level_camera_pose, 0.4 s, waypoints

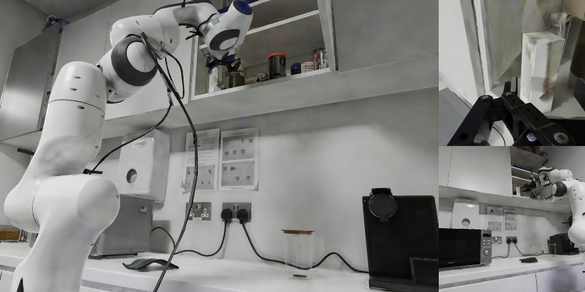R -29 -622 1123, -23 17 96, 97 1 23, 68. Camera 130, -1 -27 96, 100 -4 0
R493344531477517596597501523068

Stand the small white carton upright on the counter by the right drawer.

R489345546477517596597501523068
